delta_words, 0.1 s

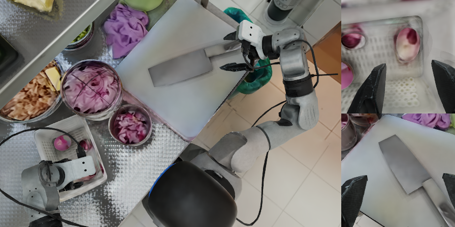R 148 690 329, -80 59 12, 18 5 98, 82. L -262 794 8, 17 98 6, 32 0 -95, 46. Camera 870, 0 97 22, 100 0 0

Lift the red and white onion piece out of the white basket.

L right 7 down 26 away 3 cw 2 close 1
